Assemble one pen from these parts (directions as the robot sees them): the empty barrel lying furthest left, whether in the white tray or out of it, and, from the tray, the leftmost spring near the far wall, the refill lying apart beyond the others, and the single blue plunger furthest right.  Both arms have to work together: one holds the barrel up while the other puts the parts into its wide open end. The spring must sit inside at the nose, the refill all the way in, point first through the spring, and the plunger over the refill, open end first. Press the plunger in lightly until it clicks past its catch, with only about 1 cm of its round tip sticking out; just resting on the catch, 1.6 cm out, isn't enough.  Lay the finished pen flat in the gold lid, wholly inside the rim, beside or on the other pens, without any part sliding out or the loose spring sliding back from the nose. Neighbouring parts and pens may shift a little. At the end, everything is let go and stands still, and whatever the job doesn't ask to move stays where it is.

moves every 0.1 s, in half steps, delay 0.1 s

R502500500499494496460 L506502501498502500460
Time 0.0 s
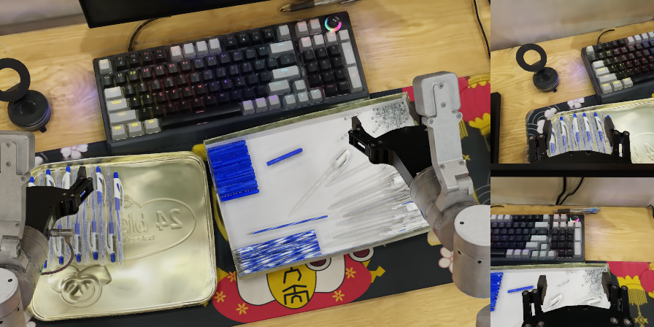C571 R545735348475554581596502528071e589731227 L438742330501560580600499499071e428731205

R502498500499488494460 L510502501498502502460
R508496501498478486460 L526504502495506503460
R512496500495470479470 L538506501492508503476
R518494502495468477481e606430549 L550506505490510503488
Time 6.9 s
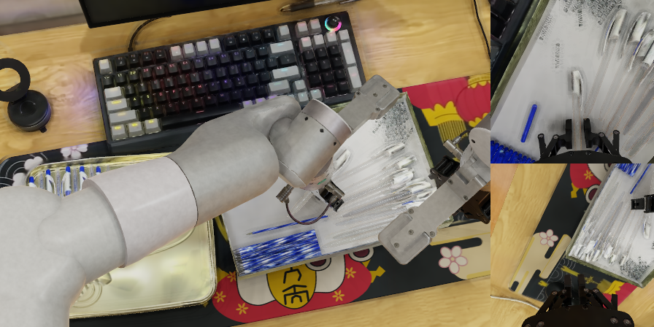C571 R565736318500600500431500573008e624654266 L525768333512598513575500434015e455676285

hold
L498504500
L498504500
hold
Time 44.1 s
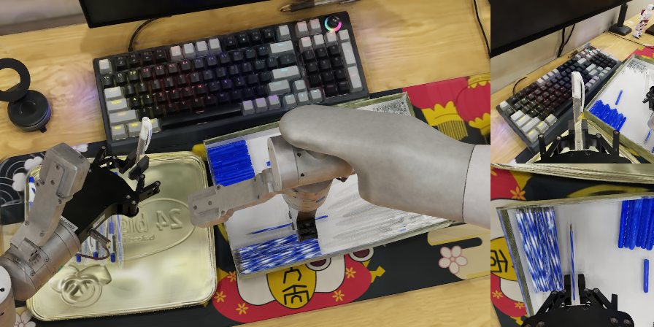C571 R518766321500600500477500597009e589672296 L467736333555534576582494443008e384678230

R500514498
R500514498e494496503
R500510498e494492503
R502506502
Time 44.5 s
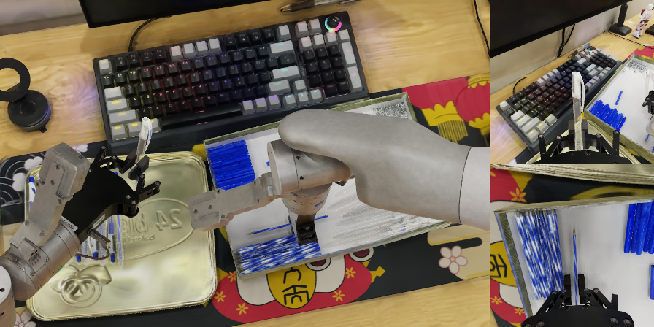C571 R518769320500600499477501597009e588673296 L467736333555534576582494443008e384678230

R500506500
R500508498
R500508498
R502506498
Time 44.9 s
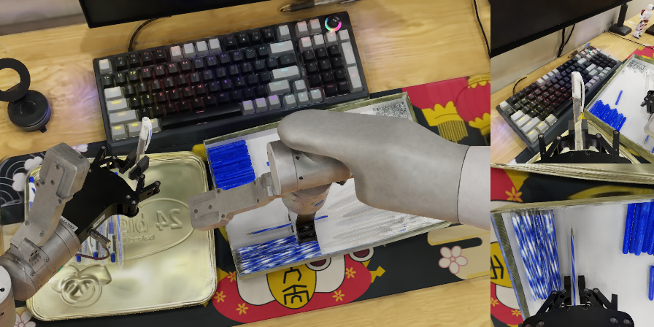C571 R518769321500600500477500597008e588672296 L467736333555534576582494443008e384678230

R500500500
hold
R500498500
hold
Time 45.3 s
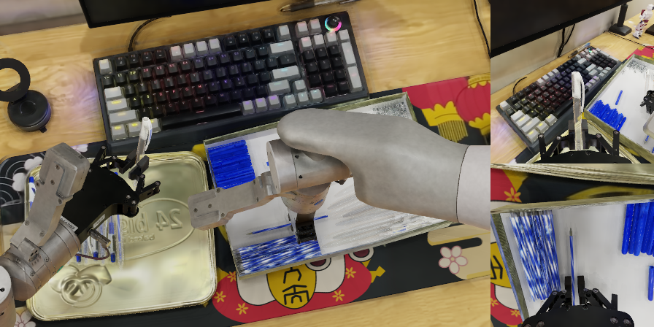C571 R518769321500600500477500597008e588672297 L467736333555534576582494443008e384678230

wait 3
R500502498500500500495
R500504498500500500495
R500504500500500500495
hold
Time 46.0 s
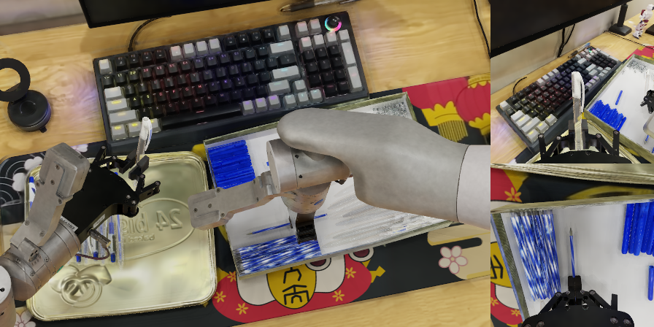C571 R518769321500600500477500597000e588672297 L467736333555534576582494443008e384678230

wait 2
R500488498500500500508
R500474498
R499456508
R498446516
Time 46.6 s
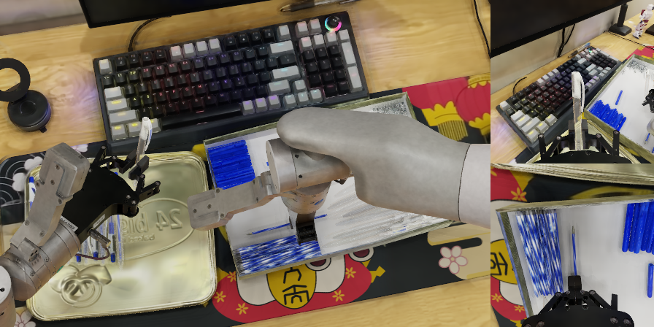C571 R518766320501600499476501597000e588671297 L467736333555534576582494443008e384678230

R498462514
R499484508
R500496502
hold
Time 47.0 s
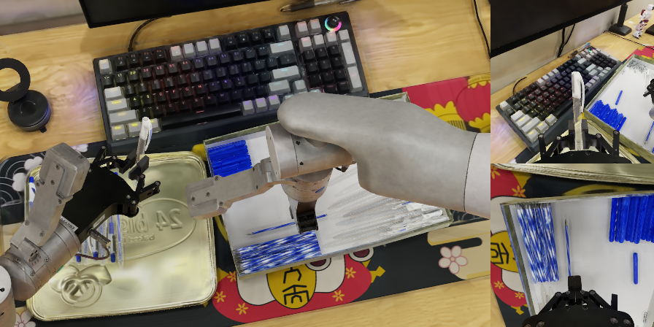C571 R518761322500600500476500597000e588667297 L467736333555534576582494443008e384678230

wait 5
R500500500500500500514
R500500500500500500509
R500500500500500500505
hold
hold
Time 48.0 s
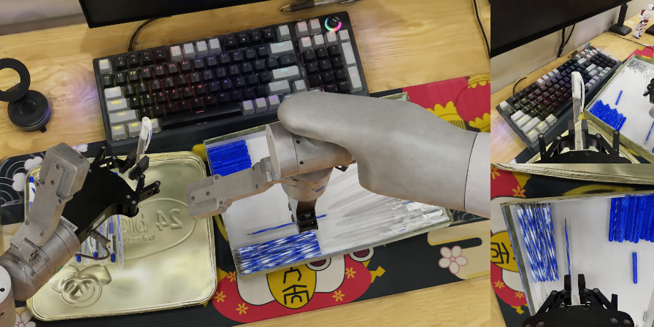C571 R518761322500600500476500597009e588667297 L467736333555534576582494443008e384678230

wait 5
R500506498
R503512496
R503512496
R503512496
R503516496
R503514496500498500500
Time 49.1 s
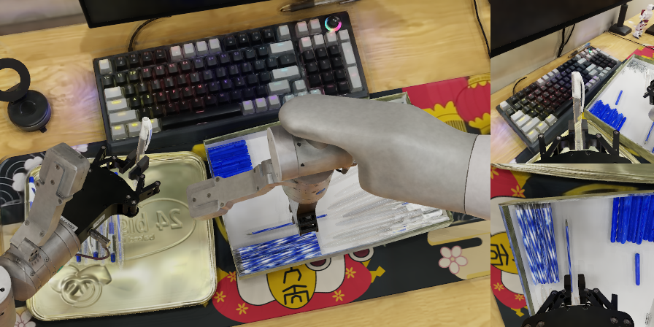C571 R518763322500600500477500597009e588668297 L467736333555534576582494443008e384678230

R503514496
R503516496
R503516494e496496501
R503516494500498500500e496494501
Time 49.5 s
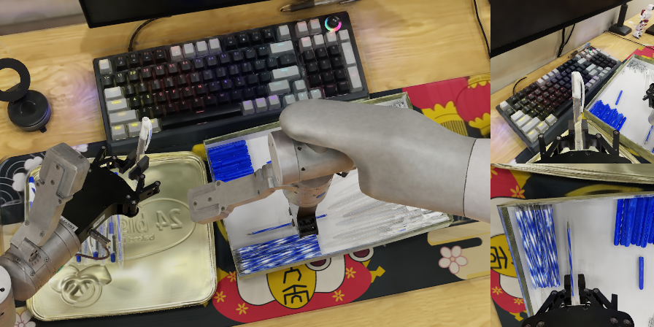C571 R518765321500600499477501597009e589669297 L467736333555534576582494443008e384678230

R504514499
R502512498
R501514496
R500516498
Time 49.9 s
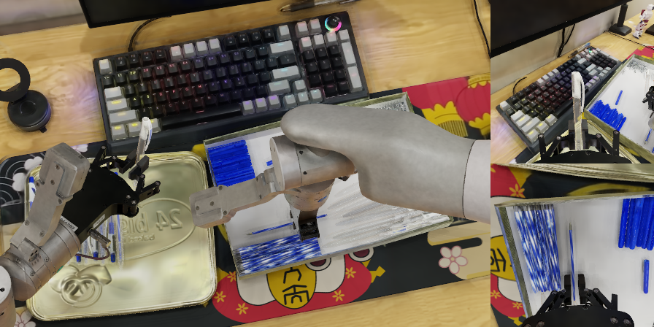C571 R519767321500600500476500597009e588669297 L467736333555534576582494443008e384678230

R501516496
R501512496
R500512498
R500512498
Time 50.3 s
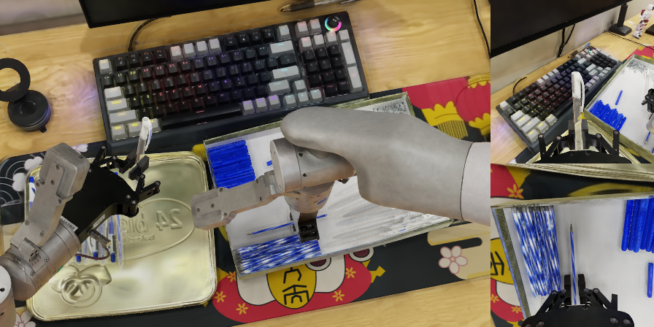C571 R519769321500600500476500597009e588670297 L467736333555534576582494443008e384678230

R500512498e492494503
R500510498e492492503
R500500500500500500500
hold
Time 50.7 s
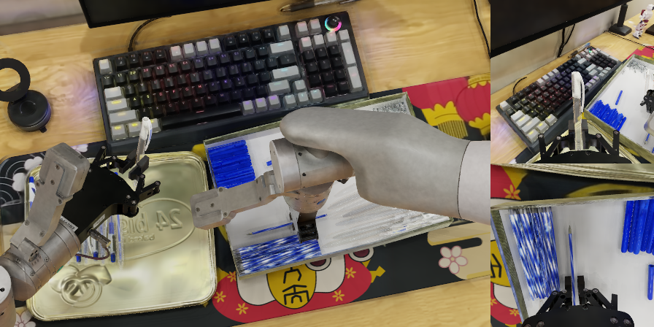C571 R518769321499600500476500597007e587669297 L467736333555534576582494443008e384678230

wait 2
R502500502
hold
R506500503
R509500505
R513500506
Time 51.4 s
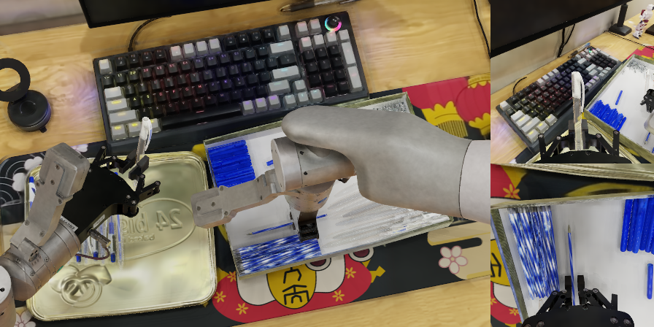C571 R519769322499600500476500597007e588669297 L467736333555534576582494443008e384678230

R515502506
R512502504
R506504501
R502506498
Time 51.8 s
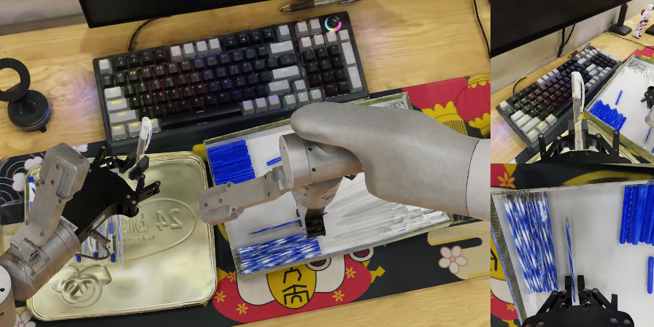C571 R521769323499600500477500597007e589668297 L467736333555534576582494443008e384678230

R502504498
R502504500e496492501
R502504500
R502504500
R502504498
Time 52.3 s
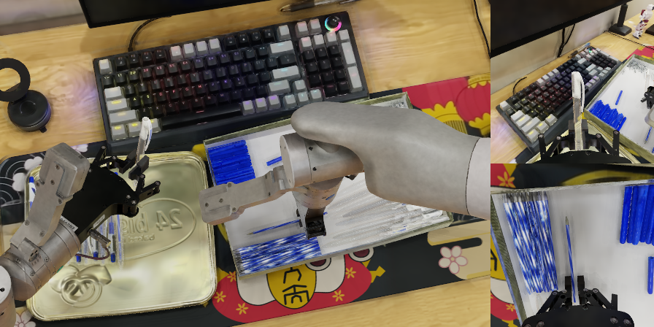C571 R521769323499600500477500597007e589667297 L467736333555534576582494443008e384678230

hold
hold
hold
R502504498500500500495
R502504498500500500495
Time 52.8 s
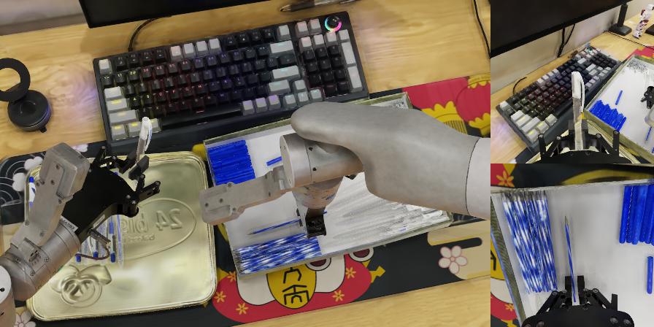C571 R521769323499600500476500597004e589667297 L467736333555534576582494443008e384678230

R500504498
hold
hold
hold
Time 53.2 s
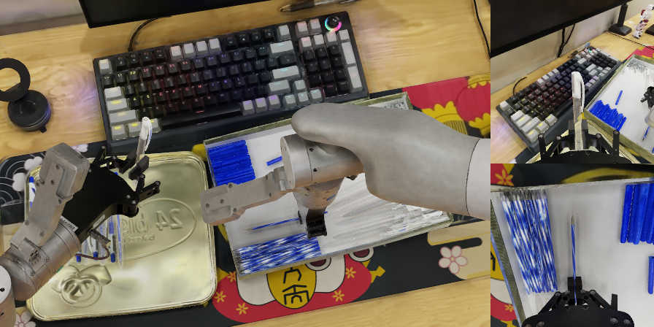C571 R521770323499600500477500597001e589667297 L467736333555534576582494443008e384678230

R500488498
R500476498
R499456508
R496444518
R496462516
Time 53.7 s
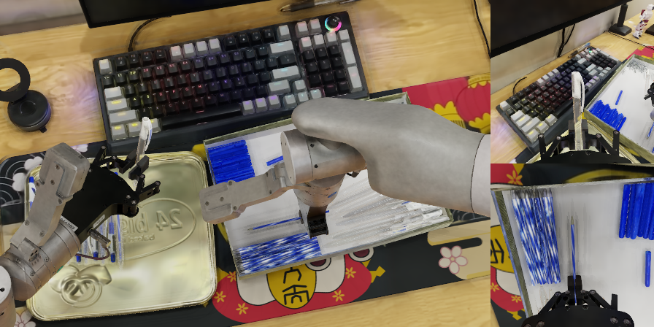C571 R521765322500600499476501597001e589665297 L467736333555534576582494443008e384678230

R497484510
R500494502
R500496502
R498496502
R498496502
R498496502
hold
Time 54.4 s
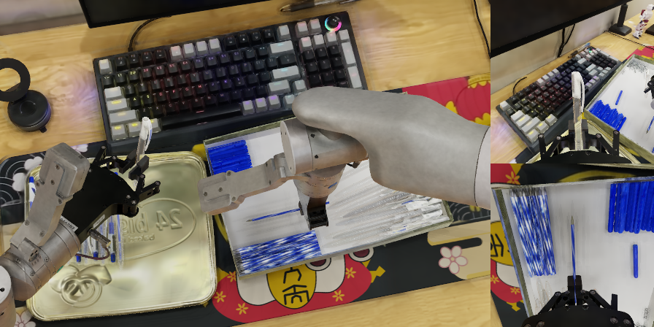C571 R521761324499600500476500597001e589662297 L467736333555534576582494443008e384678230

hold
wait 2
R496492501504496499500
R493486505510490497500
R485472510519482495500
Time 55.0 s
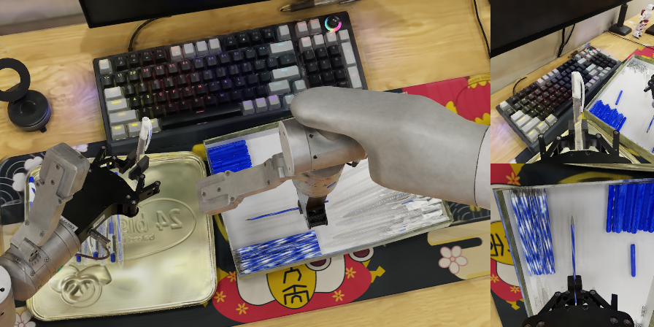C571 R520760324500600502475498597001e589661297 L467736333555534576582494443008e384678230

R482464514527478492500
R476458515529474492500
R478458511529474492500
R478456515529474492500
